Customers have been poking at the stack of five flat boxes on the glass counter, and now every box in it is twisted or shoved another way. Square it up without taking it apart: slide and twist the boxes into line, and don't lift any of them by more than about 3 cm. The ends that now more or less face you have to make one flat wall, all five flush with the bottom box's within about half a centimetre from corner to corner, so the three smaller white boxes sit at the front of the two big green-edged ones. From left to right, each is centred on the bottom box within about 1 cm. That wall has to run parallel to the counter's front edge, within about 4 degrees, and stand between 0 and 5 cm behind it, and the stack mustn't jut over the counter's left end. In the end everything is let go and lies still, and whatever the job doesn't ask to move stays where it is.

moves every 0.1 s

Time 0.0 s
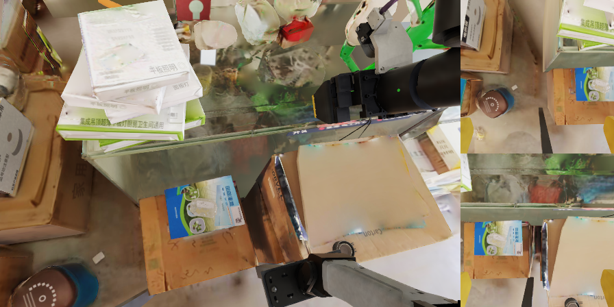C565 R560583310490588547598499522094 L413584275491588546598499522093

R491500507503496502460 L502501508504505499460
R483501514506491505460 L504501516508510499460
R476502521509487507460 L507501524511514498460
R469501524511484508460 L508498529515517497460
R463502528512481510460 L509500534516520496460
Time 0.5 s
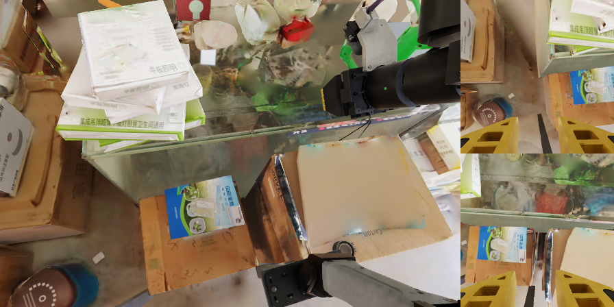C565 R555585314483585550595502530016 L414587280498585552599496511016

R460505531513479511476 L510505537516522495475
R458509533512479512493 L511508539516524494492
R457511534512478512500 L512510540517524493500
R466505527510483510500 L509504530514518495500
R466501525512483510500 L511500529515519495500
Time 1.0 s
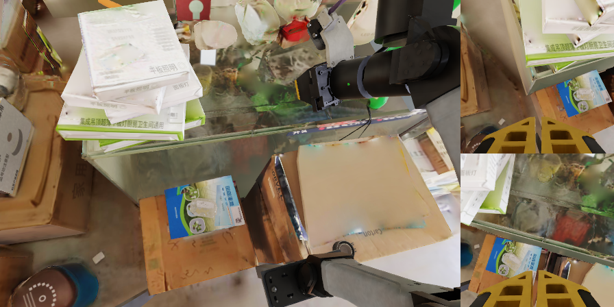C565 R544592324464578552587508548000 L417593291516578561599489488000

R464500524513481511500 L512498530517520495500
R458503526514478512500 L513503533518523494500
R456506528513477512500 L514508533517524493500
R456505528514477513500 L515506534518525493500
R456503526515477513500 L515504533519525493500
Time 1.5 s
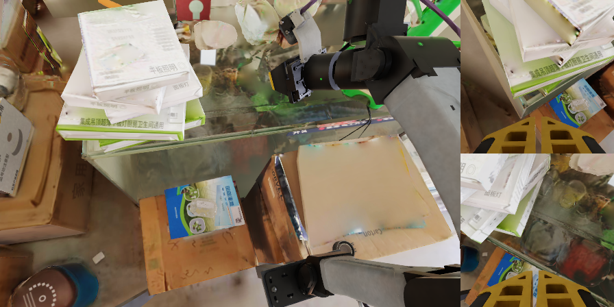C565 R532597333445567550574511566000 L420598302536567565592486463000

R456502525515477514500 L516500533520526494500
R456501524515477514500 L517498532521526494500
R456500524516476514500 L519495532522527494500
R457498524516476514500 L520491533523527494500
R457495524517476514500 L523490532522527493500
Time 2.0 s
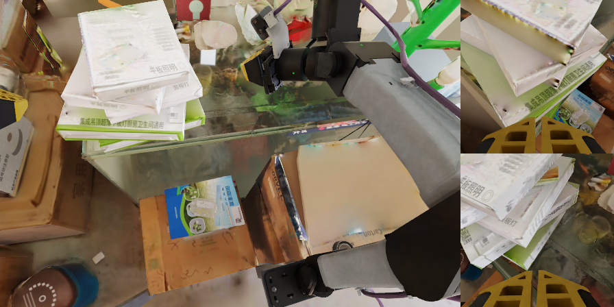C565 R519603343427553542555511582000 L424603314558553562578488438000

R457490525518476514500 L526493529520528491500
R457486526519477514500 L525497526517526490500
R458484526520477514500 L522500524515525489500
R459489522517481513500 L522503523513520490500
R462494517514484511500 L521503522511516491500
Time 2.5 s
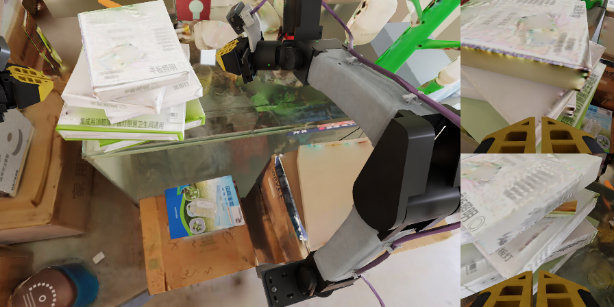C565 R505607354413539531536506593000 L429608327575539553558498419000

R466495512511487509500 L521502520509513492500
R475489508509490507500 L515496514507509493500
R480489505507493506500 L513496510505506494500
R483492502505495505500 L512498507503505494500
R483497501503495504500 L512500508503504494500
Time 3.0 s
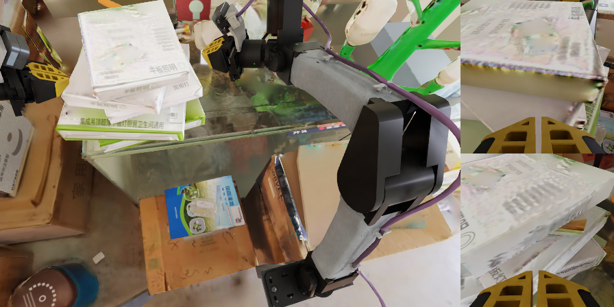C565 R498609356410534528530500596000 L433610332579536549552501415000

R483502500501496503500 L513503508501504494500
R486504501500497503500 L511503507500503494500
R488502502500497503500 L510505506499503494500
R489503502499498502500 L509506505498503494500
R489504502 L510507505498503494500
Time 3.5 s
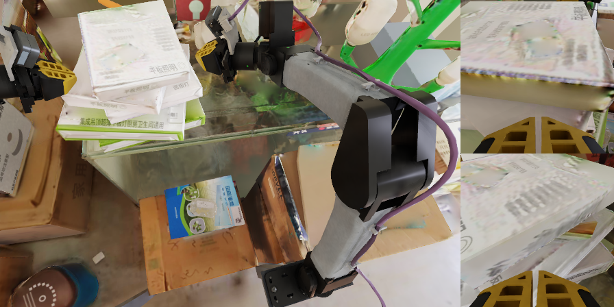C565 R495611356409534526528501596000 L435612334580535549551503414000

R488503502 L509506504498503494500
R491501502 L508503503498502494500
R493498503 L506502502498502494500
R495498504 L506502501498502494500
R495498504 L506502500498502494500
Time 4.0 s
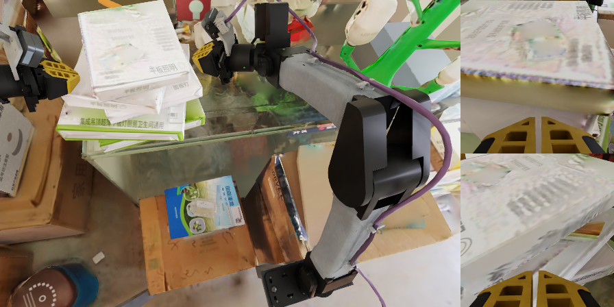C565 R494612356409534525527502596000 L436612336580535549551503414000

R495498504 L506502499498502494500
R495498503 L506503499498503494500
R496498503 L506503498498503495500
R497496502 L504503498498502496500
R498495502 L503499498
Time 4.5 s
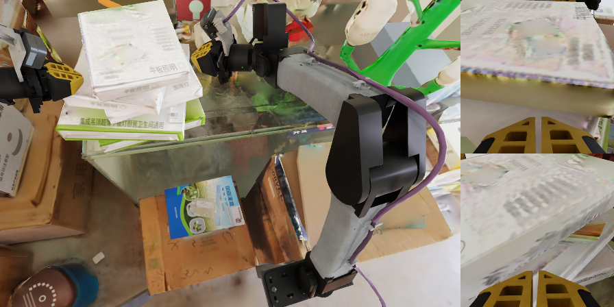C565 R493613357409533525527503596000 L437614336582532547550500413000

R499496500 L502496498
L501497498
L500498499
L500498499
L500498499
L500498500
hold
L500498500
L500498500
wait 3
R492502494499498500500 L507498503501501502500
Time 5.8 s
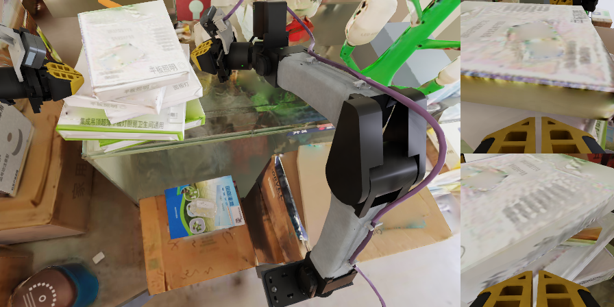C565 R492612357409532525527502596000 L438613336583531546549499413000

R484503490499497499500 L515498507501501503500
R481503490 L518499509501501503500
R483502493 L515499509501501504500
R486502493499499499500 L512499508503501504500
R482501489499497500500 L516498507504502504500
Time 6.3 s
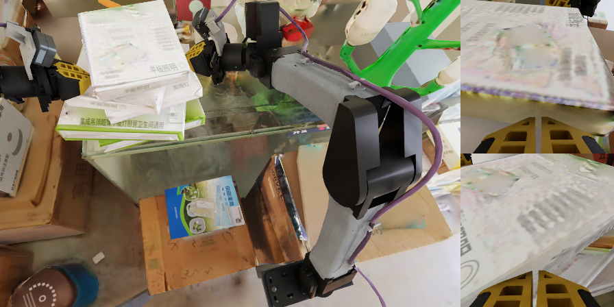C565 R489612355408532523525502597000 L442613336584532544548495412000

R476500482499494501500 L522497506505504503500
R469499476498491501500 L529496505505506502500
R466499470498488502500 L531496504506507502500
R463498464498486503500 L533495504506508502500
R461497455497481504500 L525495504506506502500
R459497446496476505500 L517495504506504502500
R457497442497474505500 L511495504506503501500
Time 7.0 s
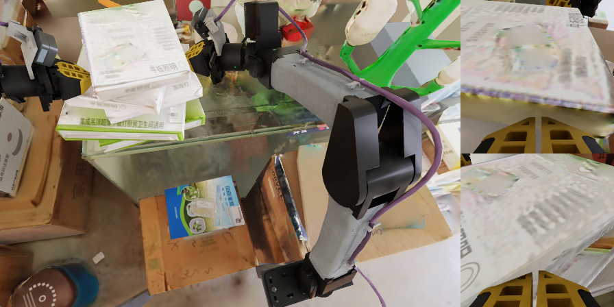C565 R488612355408533523525502597000 L442613336584532544548495412000

R455498438497472505500 L505495504505502501500
R454497435496470506500 L503495504505501501500
R454497433496470506500 L503495503505501501500
R456497434495471506500 L506495503504502500500
R459497437496472506500 L509494502504503500500
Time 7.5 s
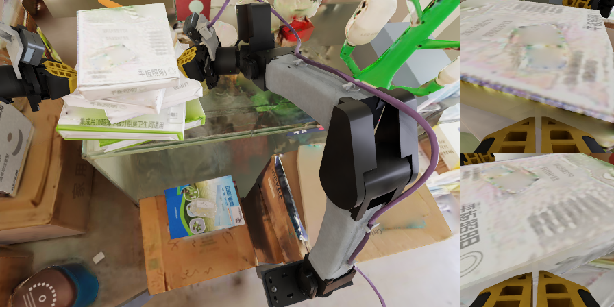C565 R484612349406531514515500599000 L435613337581533549553496415000

R460497438496473506500 L511494502504503499500
R461497438496473505500 L511494501503503499500
R461497439496474505500 L512494501503504499500
R462496440497475505500 L514494500503504498500
R462496441497476505500 L515494500503504498500
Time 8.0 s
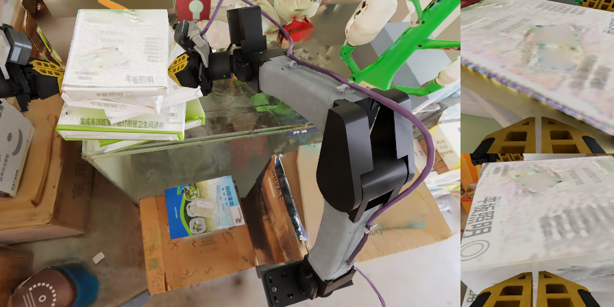C565 R480612343405530503504501600000 L430613337578534553557496418000

R463496443497477505500 L516494499503505497500
R464496444498477505500 L517494498502505497500
R465496446498478505500 L518494497502506496500
R467496449498479504500 L520494497502506496500
R468496451499481504500 L522493497502507496500
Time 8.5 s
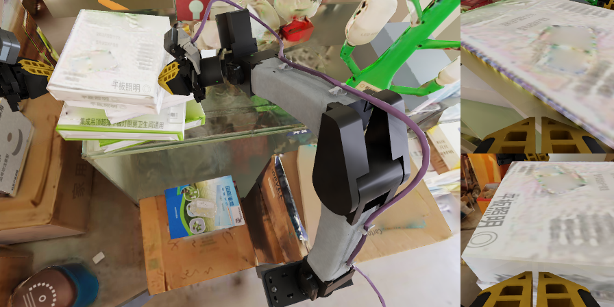C565 R476612336404529494494501600000 L425613337576534556560498420000

R470496455499482504500 L524494497502507496500
R471496457499483504500 L525494497502507496500
R474496461498485503500 L524494498502507496500
R476497464498486503500 L524495499502507497500
R480497469498488503500 L521495499502506498500
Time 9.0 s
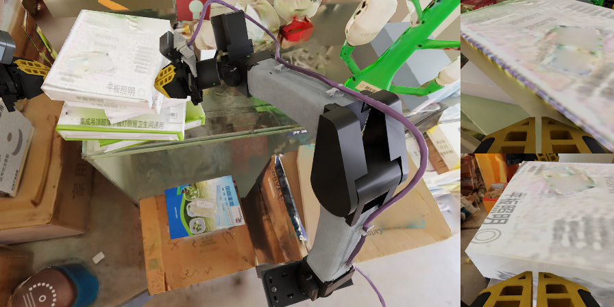C565 R474612334405529491491501600000 L423614337575534557561498421000

R483498473498490502500 L517496500502505498500
R487499477498491502500 L510497501503503500500
R490500480498492502500 L504498502503501501500
R495500485498494502500 L504498501
R500500491499495502500 L504498499
R500500491499495501500 L504498499
R499500490499495501500 L505498499
R499500490498495501500 L505498499
R499500491498496501500 L505498499
R499500491498496501500 L505498499
R498500491498496501500 L505498499
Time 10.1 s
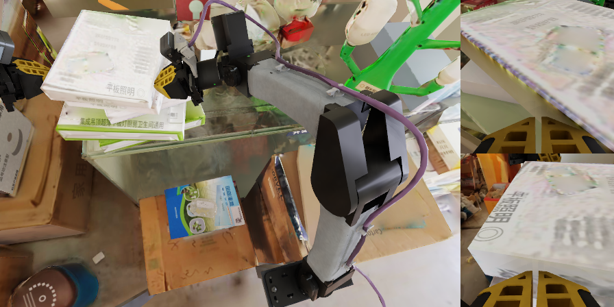C565 R474612333405528490490501599000 L423613337574534557562498421000

R498500491498496501500 L505498499
R498500493498497501500 L505498499
R498500494 L504498499
R498500496 L504498499
R498500498 L504498499
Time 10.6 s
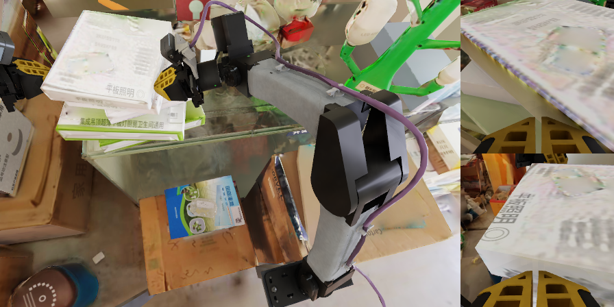C565 R475612332405527487487503599000 L423613337575533558561499421000

R498501498 L504498499
R498501499 L504498499
L504498499
L503499500
L503498500
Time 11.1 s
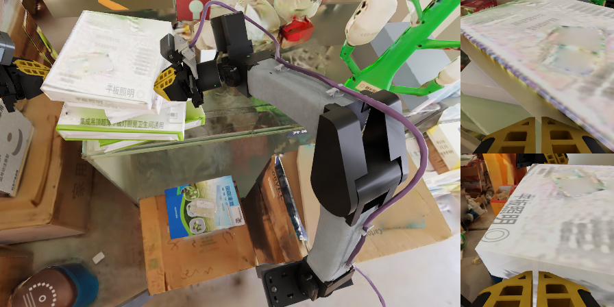C565 R474612332405527486487503599000 L423613337575533558561500421000

L503498500
L503498500
L502498500
L502498501
L502498500
L502498500
L502498500
L502498500
L502498500
L502498500
L502498500
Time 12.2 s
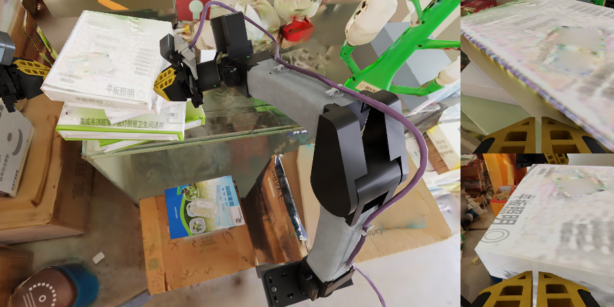C565 R474612332405527486487503599000 L423613337575533558561500421000

R506501498499498501500 L508498499500503498500
R512501496498496502500 L514498497499505497500
R515500497498496502500 L517497496499506497500
R518500498498496502500 L519498495499506496500
R514500500498498501500 L516498496498505496500
R510500501 L512498496498504496500
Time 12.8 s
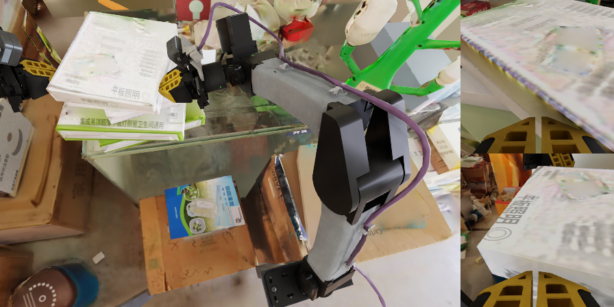C565 R477612331405525483483502599000 L426613337576533555558501419000

R507500501 L508498496498503496500
R506500501 L507498497498502496500
R509499500498499501500 L495497499499499497500
R512498499497498502500 L483497501499496497500
R514498501497498503500 L475495502500494498500
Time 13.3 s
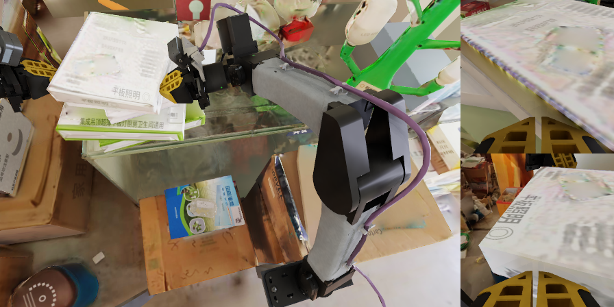C565 R478612330405524482482502598000 L426613337576533555558501419000

R516497503498499503500 L468494503501492498500
R515507514498503501500 L471503504502495497500
R514515523499506499500 L473510505503497497500
R513521529500508498500 L476515507504498497500
R512523532500510497500 L476519508504499497500
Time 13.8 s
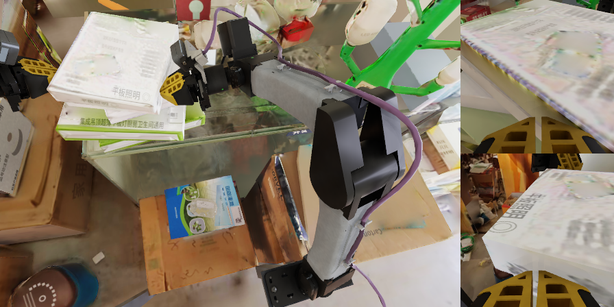C565 R478614330404520478478502598000 L426612337577531555558501418000

R512522534500511495500 L476524509503499497500
R513518533501512495500 L476527509502499498500
R513514532501512495500 L476529510
R513510530502512495500 L476528509499497499500
R512510528501511495500 L477529508498497499500
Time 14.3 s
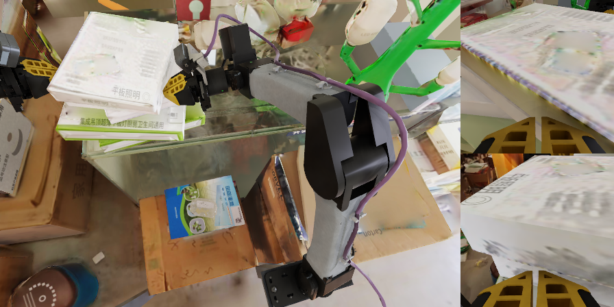C565 R478618334404520481481502598000 L426613338580527554555504416000

R512510526501510495500 L479529507497497499500
R512511526501510495500 L480531507495496499500
R512509524500509495500 L481532506494496499500
R512506523501509496500 L481531506494496499500
R512503523501509496500 L480531505494496499500
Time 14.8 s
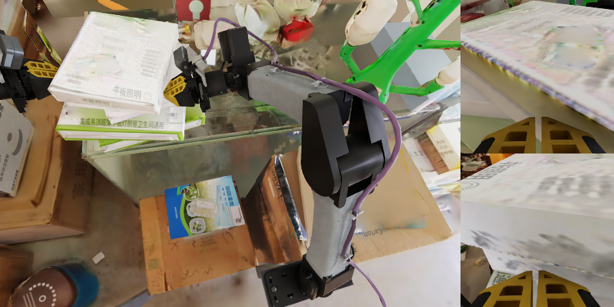C565 R478621335404521482482503598000 L427615338581527553554504416000

R512502523501509497500 L479529506494496499500
R512502522501509496500 L479527506495495499500
R513502521500509496500 L479526505495495499500
R513503521500509496500 L479526504495495499500
R510502517500507497500 L480524504495495499500
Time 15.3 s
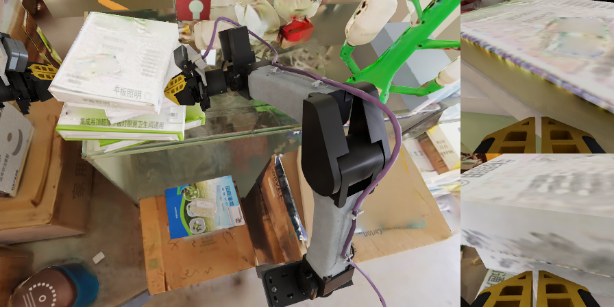C565 R479621336404523485485503599000 L427619339581527552554501416000

R509501515500505498500 L483519503496496499500
R507500511500504498500 L486508502498497500500
R503500505 L489500502500497501500
L494496502
R498500496 L498498501
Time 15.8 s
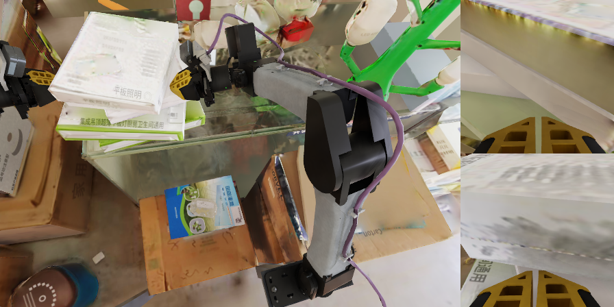C565 R481622341404525490490502599000 L423623339580528553556497417000

R498499496 L499498501
R499499497 L500498501
R499499497 L500497501
R500499498 L500497501
L500497500
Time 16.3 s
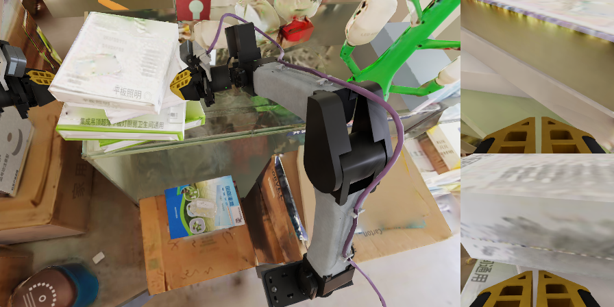C565 R481622340404525490490503599000 L423623340579528554557498418000

L501497500
L501497500
L501497500
L501497500
L501497499
L501497499
L501497499
L501497499
R490500501502502499500 L511499497500503500500
R481501504503505497500 L521500495500506500500
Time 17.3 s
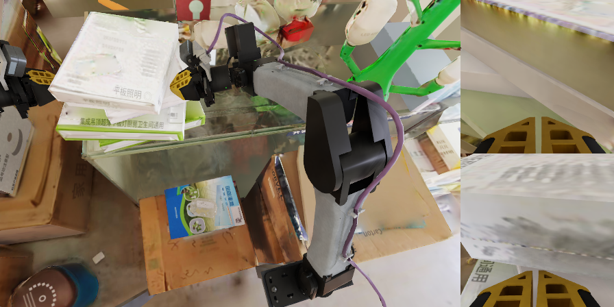C565 R481622340404525490490503599000 L423623340579528554556498417000

R478501504503506497500 L523499495500507500500
R478500504503506497500 L525498495500507499500
R483499503503504498500 L522497495499506498500
R483499501505502499500 L523496494499506497500
R479497497507501500500 L531495493498508495500
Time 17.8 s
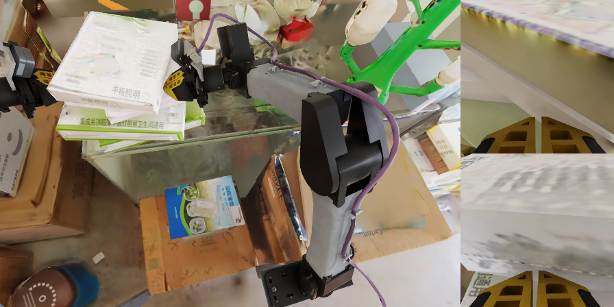C565 R477622340404527490492506599000 L426623340581529552554500416000

R474496494508499500500 L538495492498510494500
R471495492509499501500 L545493490497512492500
R468493490510498501500 L552492488496514491500
R466492490511498502500 L557490486496515489500
R464491490512497502500 L562489484495517488500
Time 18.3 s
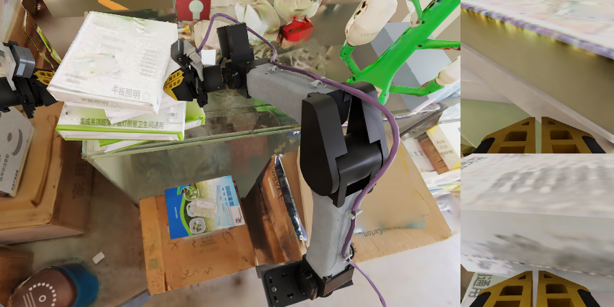C565 R477622340404527491492507599000 L426623340581529552554500416000

R471491498512500502500 L566488482496519487500
R477491506511503501500 L571487479497520486500
R481491510510505501500 L575487478497521485500
R485491513510506501500 L579487477497522484500
R486491514509507501500 L582487475497523484500
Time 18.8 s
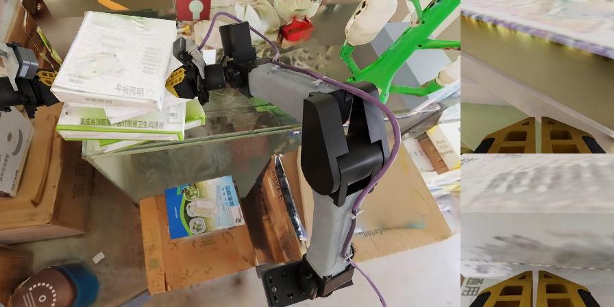C565 R479622343404528495497507600000 L428623339581530550551504414000

R486491512508506501500 L584487473497524484500
R483491508507505501500 L582487472496524484500
R480491503507503502500 L581488471496523484500
R478491500506501502500 L579487472495522485500
R476491496505500502500 L579488473496521485500
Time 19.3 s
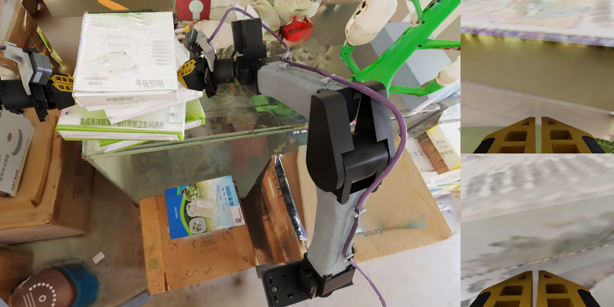C565 R484622351405530507509506599000 L435623336585529543543506410000

R475491493504499502500 L578488473496521485500
R473492490503498503500 L578488473496521486500
R471492487502496503500 L576488474496520487500
R469492482501494503500 L573488475496519487500
R467493478501492503500 L567488478497518488500
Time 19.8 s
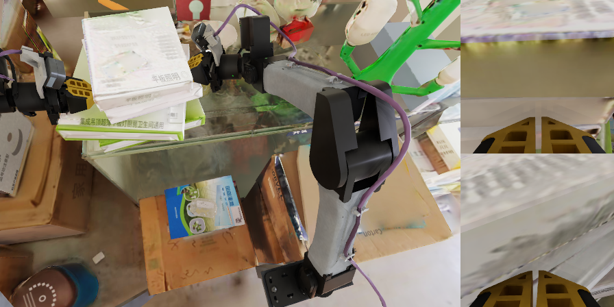C565 R488622357407532517519505598000 L442623334589528536536505407000

R466493476501491503500 L563488479497516488500
R467494477501491503500 L556489481497515489500
R468494477501491503500 L551490484497513489500
R472495481501493503500 L544490485496511490500
R476496487502495502500 L538492487496509491500
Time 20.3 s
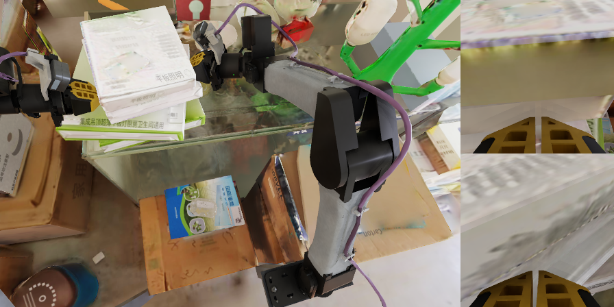C565 R488622358407532519522504597000 L445623332590528534534505406000

R484496495502499501500 L531493487496508492500
R493497503503502500500 L523494488495506492500
R496499504503502500500 L515496489495504493500
R498500504503502499500 L506498491495502495500
R498500503503502499500 L507497491496502495500
